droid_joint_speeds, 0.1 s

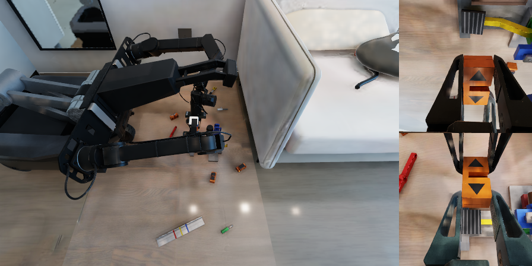R joints 36 97 -40 -48 20 -78, 237 -25 158, 0 83 -56, 100 -1 -1, 26. L joints -55 102 -56 -25 34 -108, 237 24 144, -1 -30 -95, 100 0 -1, 27. Camera 287 -663 980, -2 61 -79, 100 5 1

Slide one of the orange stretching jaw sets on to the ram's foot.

[0.00, 0.00, 0.00, 0.02, 0.00, -0.01, 1.00, 0.00, -0.01, 0.05, -0.06, 0.00, 0.00, 0.63]
